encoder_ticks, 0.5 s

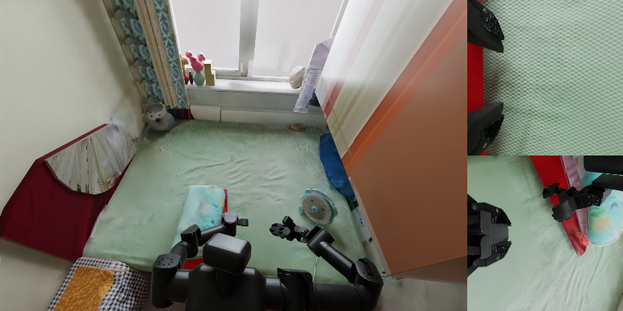R joints -15 -86 47 -116 -50 10 23, 379 -257 193, 35 61 -71, 87 -50 0, 0. L joints -44 5 -77 -67 -25 64 -62, 405 28 0, 0 2 -100, -100 -7 0, 82. Camera -72 -18 1429, 65 3 -76, 7 -100 1
1873,1066,2578,730,1479,2164,2309,0,1549,2110,1175,1282,1767,2773,1345,82

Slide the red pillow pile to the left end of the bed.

1873,1066,2578,730,1479,2164,2309,0,1545,2137,1167,1253,1766,2774,1335,82
